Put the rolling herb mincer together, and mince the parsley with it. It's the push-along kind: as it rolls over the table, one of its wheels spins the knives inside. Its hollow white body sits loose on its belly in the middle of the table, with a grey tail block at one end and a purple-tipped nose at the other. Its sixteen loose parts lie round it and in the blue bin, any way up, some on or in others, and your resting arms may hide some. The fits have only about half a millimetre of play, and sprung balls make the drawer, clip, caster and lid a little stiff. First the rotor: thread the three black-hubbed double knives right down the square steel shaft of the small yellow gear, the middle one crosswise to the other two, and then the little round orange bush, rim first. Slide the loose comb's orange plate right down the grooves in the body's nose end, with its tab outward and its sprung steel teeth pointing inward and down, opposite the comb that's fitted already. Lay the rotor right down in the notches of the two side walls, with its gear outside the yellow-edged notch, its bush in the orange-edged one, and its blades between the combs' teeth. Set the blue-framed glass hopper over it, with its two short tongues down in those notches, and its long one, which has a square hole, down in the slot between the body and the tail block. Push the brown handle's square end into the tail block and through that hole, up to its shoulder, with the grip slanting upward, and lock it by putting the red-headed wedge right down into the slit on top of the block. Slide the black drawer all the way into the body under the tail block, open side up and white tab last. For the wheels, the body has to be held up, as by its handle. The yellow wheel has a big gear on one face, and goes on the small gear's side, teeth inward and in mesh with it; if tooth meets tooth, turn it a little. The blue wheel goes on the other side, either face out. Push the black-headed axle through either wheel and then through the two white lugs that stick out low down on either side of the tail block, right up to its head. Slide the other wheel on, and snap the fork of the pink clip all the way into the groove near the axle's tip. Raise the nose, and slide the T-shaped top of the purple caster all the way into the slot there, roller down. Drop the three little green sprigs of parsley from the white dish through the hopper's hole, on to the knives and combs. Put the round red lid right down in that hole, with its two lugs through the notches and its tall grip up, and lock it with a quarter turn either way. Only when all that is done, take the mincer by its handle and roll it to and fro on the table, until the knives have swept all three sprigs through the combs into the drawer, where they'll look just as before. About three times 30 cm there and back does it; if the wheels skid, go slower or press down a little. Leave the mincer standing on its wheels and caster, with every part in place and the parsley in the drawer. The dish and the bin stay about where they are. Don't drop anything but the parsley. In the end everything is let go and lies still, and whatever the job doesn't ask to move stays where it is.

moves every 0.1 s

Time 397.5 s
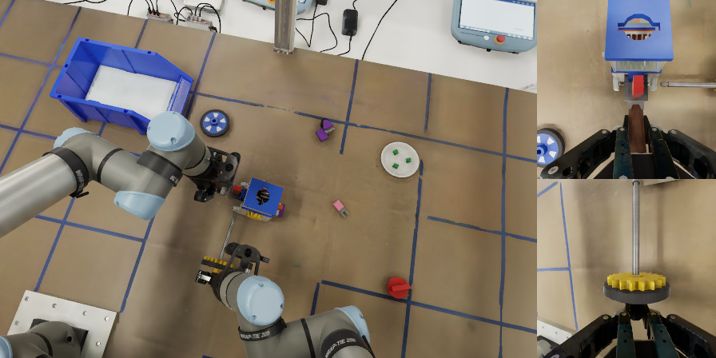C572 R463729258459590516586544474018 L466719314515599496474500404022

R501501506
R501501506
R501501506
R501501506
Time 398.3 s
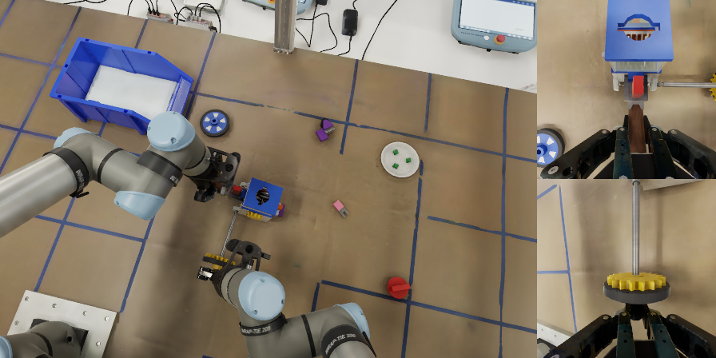C572 R464730260459590516586544474018 L466719314515599496474500404022

R501499505
R501499505
R501500504
R501500504
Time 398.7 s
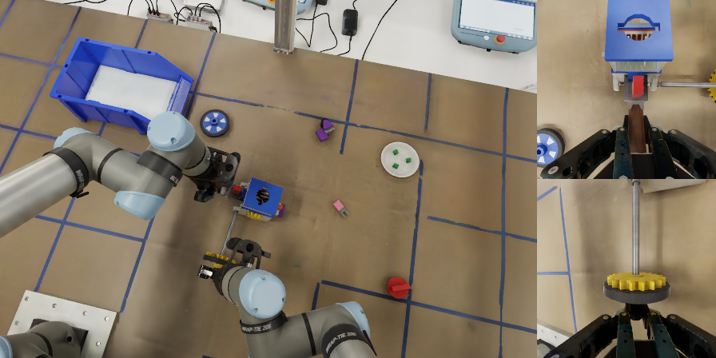C572 R464730260459590516586544474018 L466719314515599496474500404022

R501500504
R501499505
R501499505
R501499505
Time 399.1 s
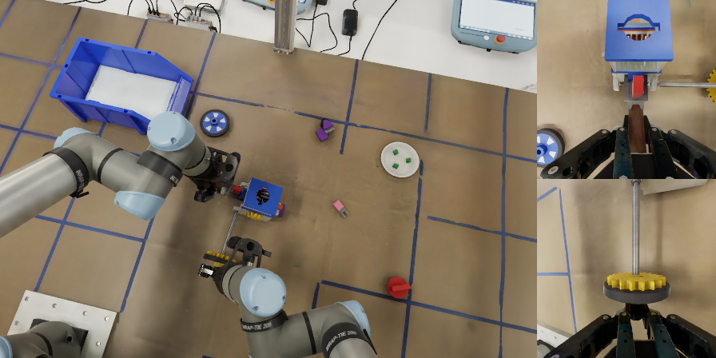C572 R464730261459590516586544474018 L466719314515599496474500404022

R501499505
R501499505
R501499505
R501499505
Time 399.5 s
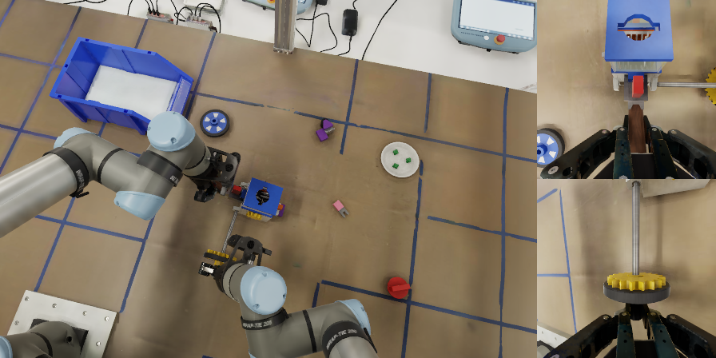C572 R464730262459590516586544474018 L466719314515599496474500404022

R501499504
R500499503
R500500502
R500500502
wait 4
